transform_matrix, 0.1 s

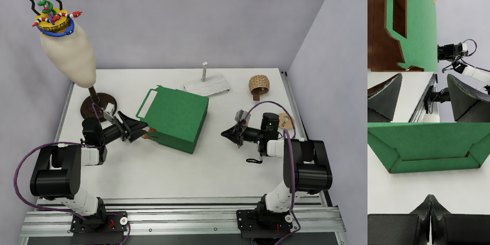R 330 -179 84, 40 89 -23, 91 -41 0, 0. L 329 152 140, 60 -79 -13, -11 -24 96, 70. Camera -154 3 952, 53 -1 -85, -1 -100 1
right matrix: 0.092 0.913 0.397 0.330 0.209 -0.407 0.889 -0.179 0.974 0.001 -0.228 0.084; gripper: 0.000
left matrix: 0.793 -0.107 0.600 0.329 0.564 -0.242 -0.789 0.152 0.229 0.964 -0.132 0.140; gripper: 0.070

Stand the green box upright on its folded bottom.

right matrix: 0.094 0.915 0.392 0.329 0.204 -0.404 0.892 -0.178 0.974 -0.004 -0.225 0.083
left matrix: 0.826 -0.087 0.556 0.342 0.532 -0.203 -0.822 0.148 0.184 0.975 -0.122 0.135
